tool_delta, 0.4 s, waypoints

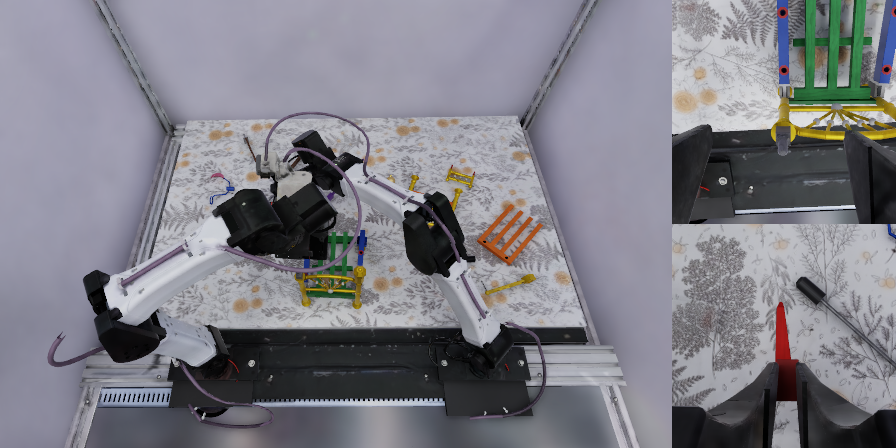R -168 824 548, -85 52 -4, -7 -4 100, 13. L -93 700 362, 5 84 55, 100 0 -8, 84. Camera 949, -2 86 51, 100 2 0

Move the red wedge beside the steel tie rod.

R457468583523502492487 L500500500500500500501
